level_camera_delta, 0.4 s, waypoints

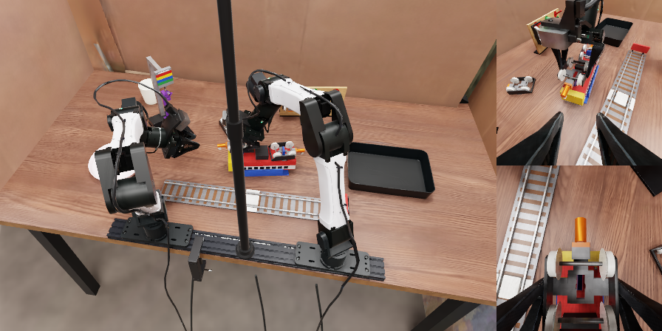R -24 797 794, -50 87 -1, -3 0 100, 64. L -159 725 727, 83 45 32, 36 1 -93, 32. Camera 919, 0 75 66, 100 0 0

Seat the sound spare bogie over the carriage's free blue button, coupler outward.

R499509500500499501459 L500500500500500500500
